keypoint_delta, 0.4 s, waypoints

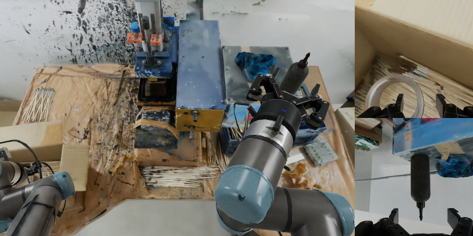R 245 406 334, 52 17 84, -85 0 53, 79. L -555 884 287, -18 94 29, 85 0 52, 54. Camera 975, -1 86 51, 100 1 0

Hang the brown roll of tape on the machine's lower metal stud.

R500500500504500498496500503 L501521501496500498503500502
